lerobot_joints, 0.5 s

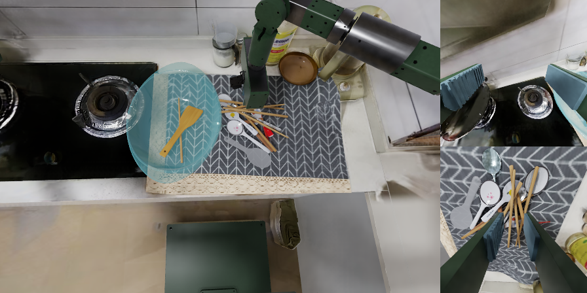R joints 12 92 -14 -54 108 86 -38, 546 -90 112, 0 -1 -100, 100 3 0, 27. L joints -5 58 -50 -134 -51 125 -47, 458 377 419, 93 2 -36, -10 -95 -31, 86. Camera 226 19 682, 29 -4 -96, -3 -100 3
{"right_j1.pos": 12.3, "right_j2.pos": 91.7, "right_j3.pos": -14.0, "right_j4.pos": -53.9, "right_j5.pos": 108.1, "right_j6.pos": 86.3, "right_j7.pos": -38.5, "right_grip.pos": 31, "left_j1.pos": -5.5, "left_j2.pos": 57.9, "left_j3.pos": -49.9, "left_j4.pos": -134.3, "left_j5.pos": -51.0, "left_j6.pos": 124.7, "left_j7.pos": -47.0, "left_grip.pos": 100}

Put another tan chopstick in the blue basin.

{"right_j1.pos": 11.6, "right_j2.pos": 86.5, "right_j3.pos": -14.1, "right_j4.pos": -59.7, "right_j5.pos": 108.3, "right_j6.pos": 82.5, "right_j7.pos": -37.1, "right_grip.pos": 22, "left_j1.pos": -5.5, "left_j2.pos": 57.9, "left_j3.pos": -49.9, "left_j4.pos": -134.3, "left_j5.pos": -51.0, "left_j6.pos": 124.7, "left_j7.pos": -47.0, "left_grip.pos": 100}
